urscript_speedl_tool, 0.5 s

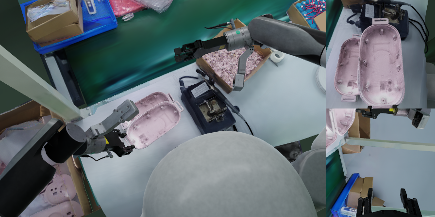R 49 827 356, -96 9 -25, -7 -99 -8, 54. L -114 942 119, 45 88 13, 55 -16 -82, 40. Camera 1084, 0 97 23, 100 0 0

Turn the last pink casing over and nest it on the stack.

speedl(in_tool([0.000, 0.000, 0.000, 0.00, 0.00, 0.00]), a=5) # right
rq_move(56) # right
speedl(in_tool([-0.033, -0.017, 0.006, 0.19, -0.20, 0.25]), a=5) # left
rq_move(255) # left
